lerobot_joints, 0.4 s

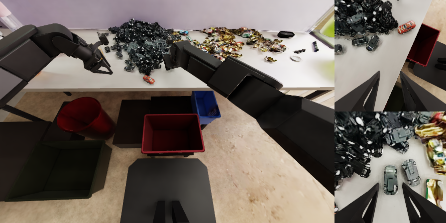R joints -59 7 64 -59 -52 -23 60, 736 -5 19, 47 19 -87, 37 -93 0, 54. L joints 57 -49 -53 69 69 -50 -64, 629 288 85, 22 -44 -87, -89 -45 0, 45. Torso joints 124. Base. Camera 217 27 424, 49 -2 -87, 0 -100 2
{"right_j1.pos": -58.6, "right_j2.pos": 6.6, "right_j3.pos": 63.9, "right_j4.pos": -59.1, "right_j5.pos": -52.4, "right_j6.pos": -23.4, "right_j7.pos": 60.4, "right_grip.pos": 54, "left_j1.pos": 57.1, "left_j2.pos": -48.9, "left_j3.pos": -53.4, "left_j4.pos": 69.3, "left_j5.pos": 68.8, "left_j6.pos": -50.3, "left_j7.pos": -63.6, "left_grip.pos": 45, "t1.pos": 123.6, "forward.pos": 0.0, "left.pos": 0.0, "turn_left.pos": 0.0}

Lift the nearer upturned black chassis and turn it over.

{"right_j1.pos": -58.5, "right_j2.pos": 6.6, "right_j3.pos": 63.9, "right_j4.pos": -59.1, "right_j5.pos": -52.4, "right_j6.pos": -23.4, "right_j7.pos": 60.4, "right_grip.pos": 49, "left_j1.pos": 57.1, "left_j2.pos": -48.9, "left_j3.pos": -53.4, "left_j4.pos": 69.3, "left_j5.pos": 68.8, "left_j6.pos": -50.3, "left_j7.pos": -63.6, "left_grip.pos": 45, "t1.pos": 123.6, "forward.pos": 0.0, "left.pos": 0.0, "turn_left.pos": 0.0}
